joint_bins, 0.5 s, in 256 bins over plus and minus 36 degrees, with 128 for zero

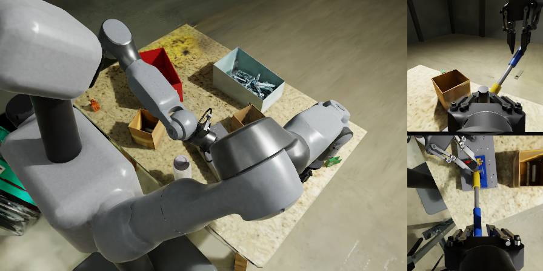R joints 93 59 -150 94 70 -23 -67, 414 -358 234, -13 3 -99, 93 -35 -14, 31. L joints 146 71 -92 -109 -97 1 -27, 447 -216 174, 43 -78 -46, -87 -49 0, 22. Camera -48 -480 1045, 43 44 -79, 71 -70 0

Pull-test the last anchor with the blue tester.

130 127 128 132 127 125 130 0 129 127 129 125 129 127 125 0
